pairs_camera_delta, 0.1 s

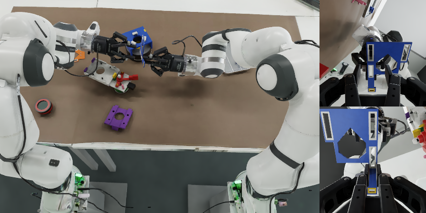R -61 -197 1043, -97 -7 -24, -20 81 56, 15. L -115 -235 1073, 98 22 2, 19 -81 -56, 48. Camera 1031, 2 -44 -90

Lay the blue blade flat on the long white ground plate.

R: grip=-15 | L: position x=-1 y=+3 z=+0 rotation rx=-0.1 ry=-0.3 rz=+0.1 grip=-1
